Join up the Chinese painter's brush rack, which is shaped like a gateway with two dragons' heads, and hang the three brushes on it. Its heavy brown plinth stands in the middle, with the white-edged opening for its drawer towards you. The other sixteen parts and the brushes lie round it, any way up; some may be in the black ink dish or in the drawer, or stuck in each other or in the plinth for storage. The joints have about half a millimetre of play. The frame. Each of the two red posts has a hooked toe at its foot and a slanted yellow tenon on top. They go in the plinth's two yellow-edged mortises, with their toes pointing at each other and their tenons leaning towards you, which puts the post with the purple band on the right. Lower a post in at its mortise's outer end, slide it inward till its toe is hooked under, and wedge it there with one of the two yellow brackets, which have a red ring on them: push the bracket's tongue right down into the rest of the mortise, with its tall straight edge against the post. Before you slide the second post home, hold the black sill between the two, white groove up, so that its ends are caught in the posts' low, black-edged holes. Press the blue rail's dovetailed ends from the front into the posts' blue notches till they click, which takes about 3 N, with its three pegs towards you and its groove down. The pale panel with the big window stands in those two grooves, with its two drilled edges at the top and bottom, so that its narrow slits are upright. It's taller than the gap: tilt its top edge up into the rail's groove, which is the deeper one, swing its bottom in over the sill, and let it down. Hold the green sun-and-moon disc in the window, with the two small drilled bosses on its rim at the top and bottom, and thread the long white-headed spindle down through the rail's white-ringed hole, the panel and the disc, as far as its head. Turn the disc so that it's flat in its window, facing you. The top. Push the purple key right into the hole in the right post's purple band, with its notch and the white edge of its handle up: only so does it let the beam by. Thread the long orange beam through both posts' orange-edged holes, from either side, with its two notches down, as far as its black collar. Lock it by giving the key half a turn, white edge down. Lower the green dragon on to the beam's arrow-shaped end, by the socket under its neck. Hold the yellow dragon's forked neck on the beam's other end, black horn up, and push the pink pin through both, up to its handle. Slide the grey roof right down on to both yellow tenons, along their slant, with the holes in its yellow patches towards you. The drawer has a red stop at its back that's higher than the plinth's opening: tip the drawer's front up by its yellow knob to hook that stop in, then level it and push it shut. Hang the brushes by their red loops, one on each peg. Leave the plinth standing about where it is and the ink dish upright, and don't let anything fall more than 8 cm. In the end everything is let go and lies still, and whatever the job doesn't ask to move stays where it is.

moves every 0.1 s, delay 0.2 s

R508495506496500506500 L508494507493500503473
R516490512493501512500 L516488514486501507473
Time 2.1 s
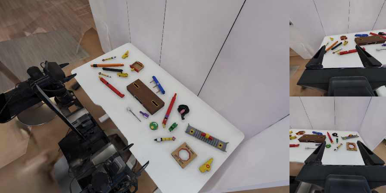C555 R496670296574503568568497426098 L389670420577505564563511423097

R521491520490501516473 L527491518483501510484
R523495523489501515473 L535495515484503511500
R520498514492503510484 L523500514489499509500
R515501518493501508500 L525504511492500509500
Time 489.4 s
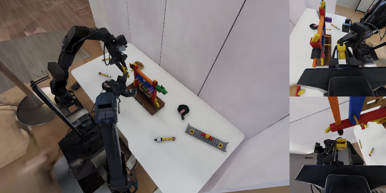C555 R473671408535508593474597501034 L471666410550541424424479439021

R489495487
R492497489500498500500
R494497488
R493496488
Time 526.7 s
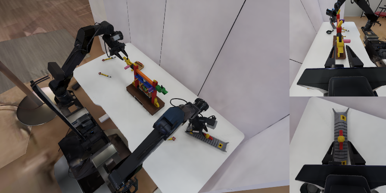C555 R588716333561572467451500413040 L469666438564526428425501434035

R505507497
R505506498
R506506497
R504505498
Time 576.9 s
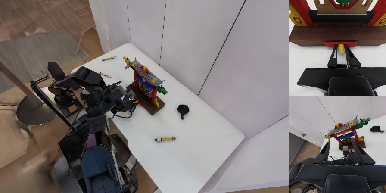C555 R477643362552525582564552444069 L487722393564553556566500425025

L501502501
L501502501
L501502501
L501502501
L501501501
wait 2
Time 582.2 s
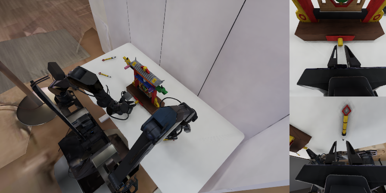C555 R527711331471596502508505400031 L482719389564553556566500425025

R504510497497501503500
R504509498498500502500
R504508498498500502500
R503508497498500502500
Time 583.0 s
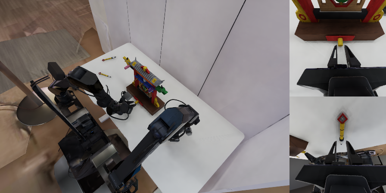C555 R530716330465594498507500400031 L482719389564553556566500425025

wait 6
R497507500501499497500
R495512501501498494500
R493510500500498495500
R493507501
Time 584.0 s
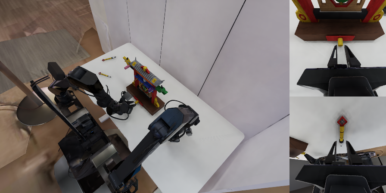C555 R530719329469595498507500400031 L482719389564553556566500425025

R495508500
R495509500
R496506500499500501500
R496505501
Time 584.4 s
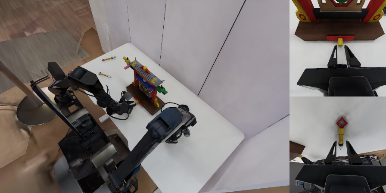C555 R529722329472596498508501400031 L482719389564553556566500425025

R496507501
R496508501
R496507500
R496504501500500501470
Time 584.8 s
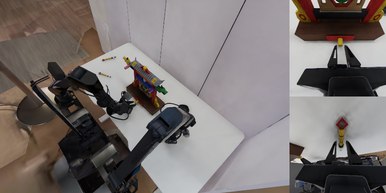C555 R528724329471596498508500400031 L482719389564553556566500425025

R497502501500500501470
R498501501500499500483
R498501501500499500490
R498501501500500500490
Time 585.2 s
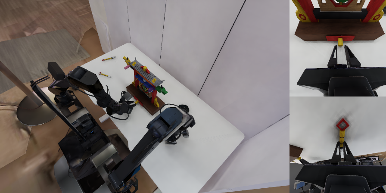C555 R528724329471596498508500400011 L482719389564553556566500425025

R498501501500500500490
R498501501
R498501501
hold
hold
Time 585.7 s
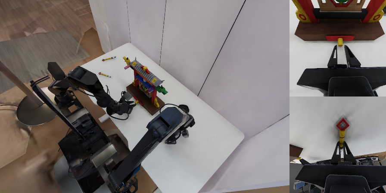C555 R528724329471596498508500400011 L482719389564553556566500425025

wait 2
R500487501 L490492501
R501474502501500499490 L480484503
R499473507503499494490 L473478506
R497477512505497489490 L470478509
R493484512505496489490 L473482509
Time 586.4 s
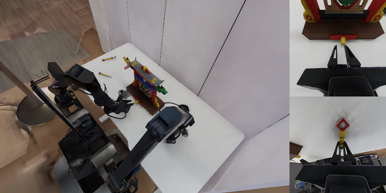C555 R527720330473596498508500400011 L476715390564553556566500425025

R491487512505496489490 L474482512
R490487513505496488490 L473481515
R490487513505496489490 L475482515
R489487515506495487490 L480481518
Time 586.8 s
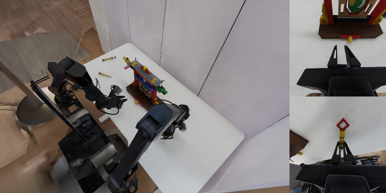C555 R524716335488599503513505401011 L465708394564553556566500425025

R488487518507495484490 L484479521
R485486521508494483490 L493480522
R484486521508493483490 L502482520
R485487520508493483490 L513490518
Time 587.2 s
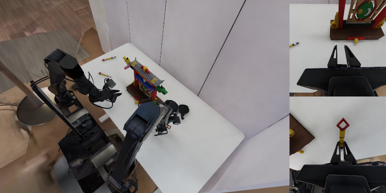C555 R520712342507599511521510403011 L459700401564553556566500425025

R484487521508493483490 L519496517
R484488521508494483490 L520501512
R484488521508494484490 L515508508
R485489521507493484490 L509507503
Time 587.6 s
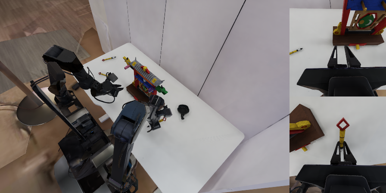C555 R514709351529593523532513406011 L464698407564552556566500425025

R485489521507493484490 L504504502
R484490522507493484490 L502501500
R485491521507494484490 L502500500
R485492522507494484490 L502500500
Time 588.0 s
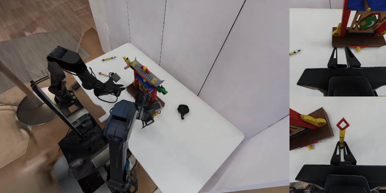C555 R509705359547581534543513411011 L466699408564553556566500425025

R485493521507493483490 L502500500
R485493522507493483490
R486493521506494484490
R487493522506494484490
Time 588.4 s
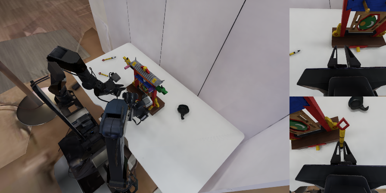C555 R504701368562563547553511416011 L466699408564553556566500425025

R487493523507494484490
R492497514504496491490
R494499512503497493490
R496495513504498491490
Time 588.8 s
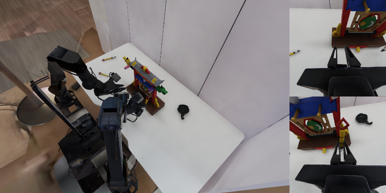C555 R499700376568547556561506421011 L466699408564553556566500425025

R495494515505497491490
R496499509502498494490
R500498507502499495490
R501496508502499496490
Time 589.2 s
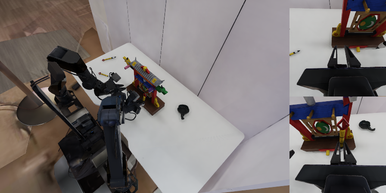C555 R497698380571536561564504423011 L466699408564553556566500425025

R502497508502500496490
R502497508502500496490
R501496509502499497490
R501495509502499497490
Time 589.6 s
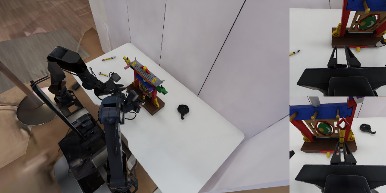C555 R497698383572531562565501424011 L466699408564553556566500425025

R502495506
R502497503
R502497502
R502497501
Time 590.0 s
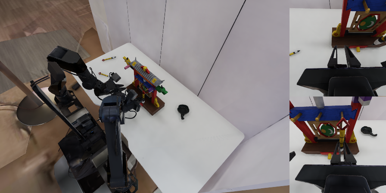C555 R497698385572529564566501425011 L466699408564553556566500425025

R502497501
R502497501
R502497501
R501498501
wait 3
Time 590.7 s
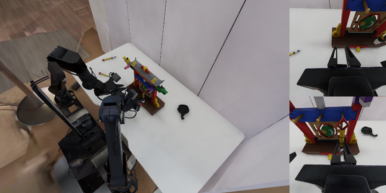C555 R497697385572528564566501425011 L466699408564553556566500425025

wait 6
R504500501500501499490
R508500501501501499490
R507500502502501498490
R508501502
R506503504
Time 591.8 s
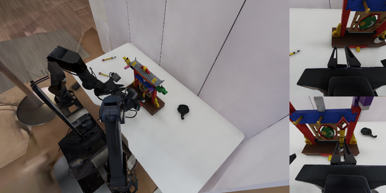C555 R498696386573526564566501425011 L466699408564553556566500425025

R507502505
R507502506
R508502506
R506501504
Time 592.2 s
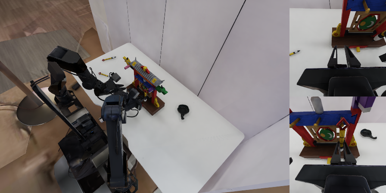C555 R501697388573525564565501424011 L466699408564553556566500425025

R505501503
R505502504
R505502503
R504503502
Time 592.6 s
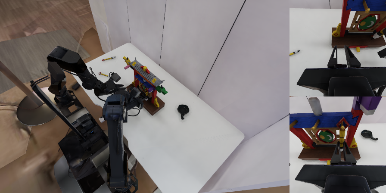C555 R502697389573525564565501424011 L466699408564553556566500425025

R503504503
R502504502
R502502501
hold
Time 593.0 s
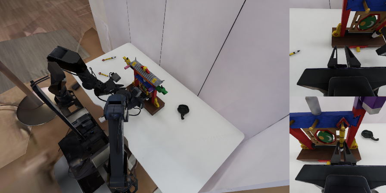C555 R503698390573525563565500424011 L466699408564553556566500425025

hold
hold
hold
hold
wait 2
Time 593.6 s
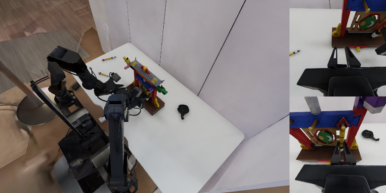C555 R504698390573525563565500424011 L466699408564553556566500425025

hold
R500501499500500500515
R500501499500500500515
R500501500500500500513
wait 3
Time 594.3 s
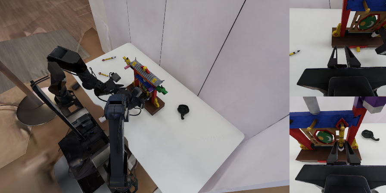C555 R504698390573525563565501424025 L466699408564553556566500425025

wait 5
R489496492 L495490504
R479492484 L489479507
R476492486 L485473515
R478494492 L483475521
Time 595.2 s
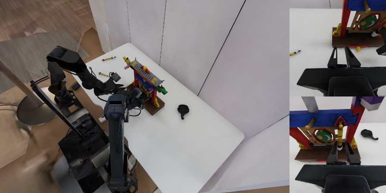C555 R502698387574525562564500423025 L465697409564553556566500425025

R482501503501499499500 L486491519
R480505512502498498500 L490503513
R484506519502498498500 L495507505
R489507519 L496506502
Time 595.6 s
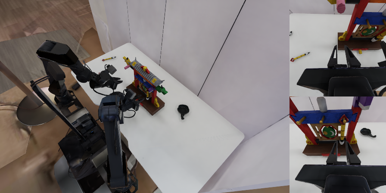C555 R494696387574523564565501424025 L461691415565552556566498425025

R494505517501500499500 L499502500
R494503514501500499500 L499502500
R495503508 L499502500
R499501506 L499502500
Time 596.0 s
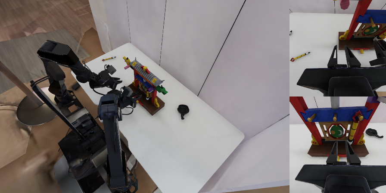C555 R491698394573521565566501425025 L460692415564552556566499425025

R502501506
R504501507
R504502507500500499500
R505502507
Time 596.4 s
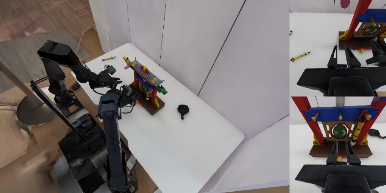C555 R491699396573521565566501425025 L460692416564553556566499425025

R505502506
R503501503
R502500501
hold
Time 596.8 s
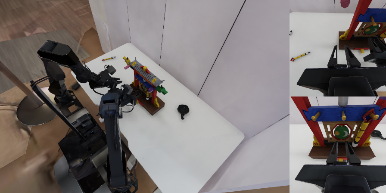C555 R492699398573520565566501425025 L460692415564553556566499425025

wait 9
R505500505
R509500508
R510501506
R508501505
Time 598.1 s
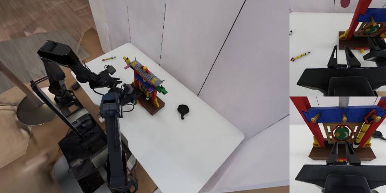C555 R494699400573520565567501425025 L460692415564553556566499425025

R506501505
R506501505
R506501505
R505501503
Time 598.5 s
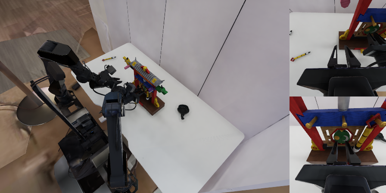C555 R496699402573520565566501425025 L460692415564553556566499425025

R505501502
R505501502
R504501501
R502501500
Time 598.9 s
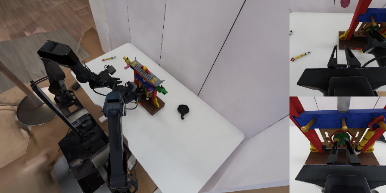C555 R498699403573520565566501425025 L460692415564553556566499425025

hold
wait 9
R488499491 L495497503496496499500
R476498482501500500500 L491494506492492498500
R477498484 L494492506494493498500
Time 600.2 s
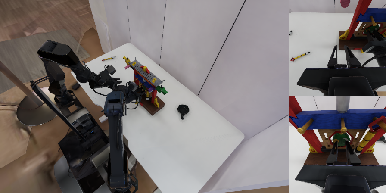C555 R499700402574520564566500424025 L459693416563554556567499426025

R478495486 L494492508493491497500
R481496482500498501500 L490498511489487497500
R487491473499494501540 L488499512489487498500
R493484468498490501540 L490498511490488498500
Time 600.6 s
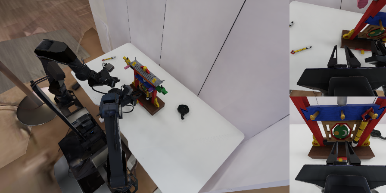C555 R491700395573521565566500425025 L455692419556560558577489437025

R500483469498491501531 L492498509492490498500
R502482469498491502512 L494498509492491498500
R505482467497489502500 L493500509492491498500
R507479464497489502500 L492500510492490497500
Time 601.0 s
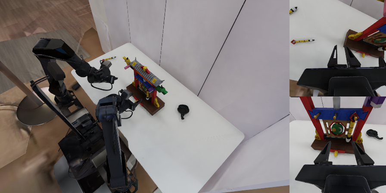C555 R488695384563525574576499435069 L451693423548566557585481451025

R506485476499494501500 L495499506495494498500
R506486476499494501500 L496499506495493498500
R505486472497490502500 L494500508492491498500
R508481465496490502500 L492501510491490498500
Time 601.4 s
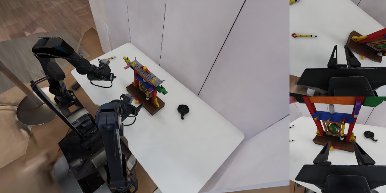C555 R489690375551528581585499447069 L448694425544570556589475462025

R509477465498489502500 L492500511492490498500
R510478465498489502500 L492500510492490498500
R512479465498491502500 L493500510492490498500
R511477466498490502500 L493501510491489497500
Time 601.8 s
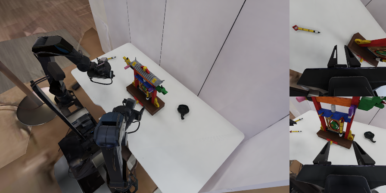C555 R492683362535535587593499463069 L445696429537577552593470477025

R511475466498490502500 L492502511491489497500
R513474468500491501500 L492501511492490498500
R511480482502496500500 L490502512491488498500
R509490493 L489504514488486498500
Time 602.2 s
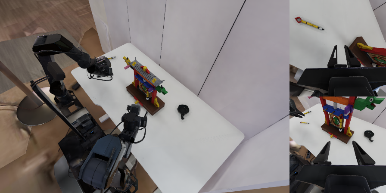C555 R494677349517541590598501481069 L441698432532582547594467494025

R503497499 L487505516487485498500
L488505517488484498500
L488506516488484498500
L488507516488484498500
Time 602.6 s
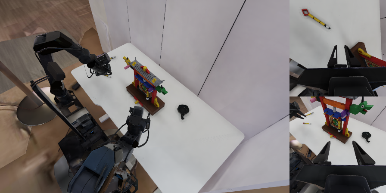C555 R496674348519540590598501479069 L436700437526589538592465518025

L487507516488484498500
L487507516487484498500
L487507516487484498500
L487507517488484499500
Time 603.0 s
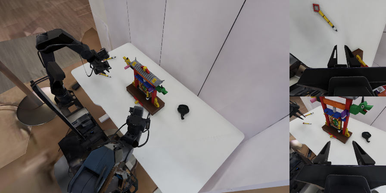C555 R496674348518540590598501479069 L431703442522594527585468542025

L487507516488485499500
L488508516487485498500
L488508517487484498500
L487509517487484499500
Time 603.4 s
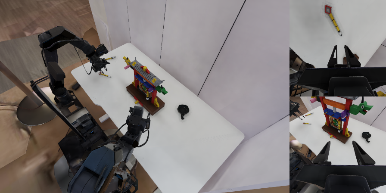C555 R496674348518540590598501479069 L426706448521597514573476563025

L487510517487484499500
L488510516488484498500
L493506511493490499500
L494506509494492500500
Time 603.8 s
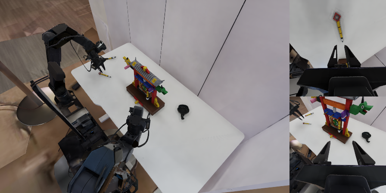C555 R496674348518540590598501479069 L422710453522598500558487581025

L495506508493491499500
L493508510492490499500
L495505507495493499500
L497504506497495500500
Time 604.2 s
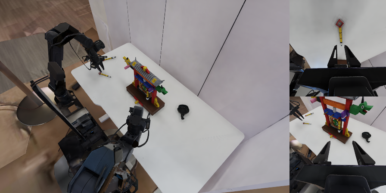C555 R496674348518540590598501479069 L419712456523597493549494587025

L498505504497496500500
L498506504496496499500
L498507504496495499500
L498506505496495500500
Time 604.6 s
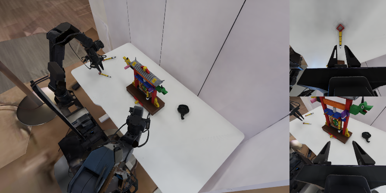C555 R496674348518540590598501479069 L418714457524597490544498590025

L499504504497497500500
L500502502
hold
hold
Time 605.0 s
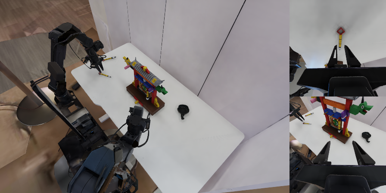C555 R496674348518540590598501479069 L417716459525596487540502591025

hold
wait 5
L502506499502499499500
L503512497503499499500
L501513494502500499500
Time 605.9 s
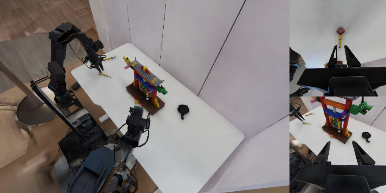C555 R496674348518540590598501479069 L418717460526596489539500592025

L501511494
L500510497
L500510497
L500509497
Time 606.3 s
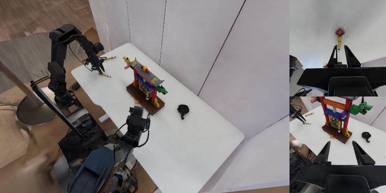C555 R496674348518540590598501479069 L419720459528596491539497592025

L501509497
L501509497
L500507497
L499504497500500501475
